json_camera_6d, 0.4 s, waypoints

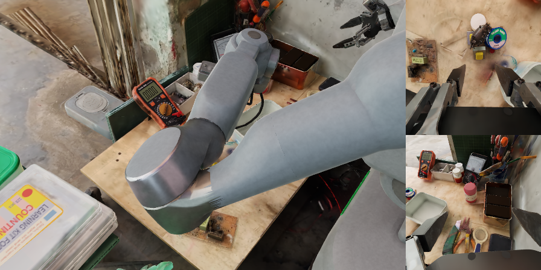R 389 -284 1069, -71 15 69, 42 -70 58, 101. L 42 21 964, -16 62 77, 24 -73 64, 48. Camera 864, -1 -67 -75
{"right": {"position": [0.389, -0.284, 1.069], "rotation": [-0.569, -0.701, -0.430, 0.417, -0.697, 0.583], "gripper": 0.101}, "left": {"position": [0.042, 0.021, 0.964], "rotation": [-0.959, -0.283, 0.029, 0.235, -0.729, 0.642], "gripper": 0.048}}

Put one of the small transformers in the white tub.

{"right": {"position": [0.389, -0.284, 1.069], "rotation": [-0.569, -0.701, -0.430, 0.417, -0.697, 0.583], "gripper": 0.101}, "left": {"position": [0.040, 0.022, 0.974], "rotation": [-0.970, -0.244, 0.000, 0.183, -0.726, 0.662], "gripper": 0.048}}
